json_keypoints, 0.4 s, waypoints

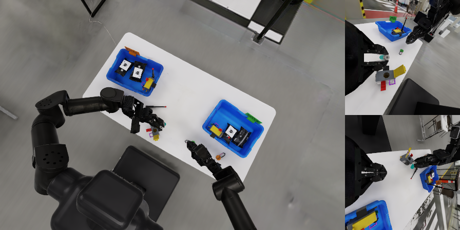R 350 -155 121, 20 65 -73, 95 -30 0, 0. L 357 40 128, 3 -71 -71, -59 56 -58, 22. Camera 292 -82 1152, 15 9 -98, 52 -85 0
{"right": {"points": [325.8, -232.3, 209.6, 340.9, -151.7, 121.5, 359.9, -157.8, 121.4]}, "left": {"points": [352.8, 124.3, 213.3, 344.3, 51.2, 116.3, 369.0, 28.0, 140.6]}}

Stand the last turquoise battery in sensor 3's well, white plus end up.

{"right": {"points": [325.6, -232.0, 209.8, 340.8, -151.6, 121.5, 359.8, -157.7, 121.4]}, "left": {"points": [327.3, 145.3, 211.4, 331.6, 58.2, 128.4, 349.2, 53.5, 136.7]}}
